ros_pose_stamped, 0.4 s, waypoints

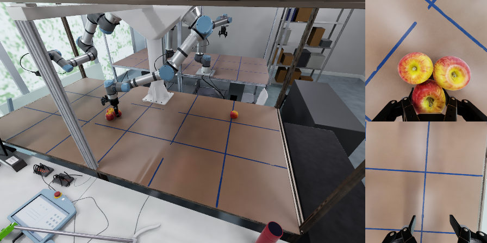R 442 -835 209, 0 -5 -100, 8 -100 5, 87. L 444 -203 24, 0 1 -100, -78 -63 0, 74. Camera 1492 742 899, -77 -24 -60, -30 95 1
right_pose: {position: {x: 0.4416, y: -0.8348, z: 0.2092}, orientation: {x: 0.999, y: 0.041, z: -0.002, w: 0.023}}
right_gripper: {position: 0.0873}
left_pose: {position: {x: 0.4438, y: -0.2026, z: 0.0238}, orientation: {x: -0.902, y: 0.433, z: 0.004, w: 0.002}}
left_gripper: {position: 0.0745}

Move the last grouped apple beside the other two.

right_gripper: {position: 0.0874}
left_pose: {position: {x: 0.4444, y: -0.2045, z: 0.0258}, orientation: {x: -0.902, y: 0.432, z: 0.002, w: 0.002}}
left_gripper: {position: 0.0876}
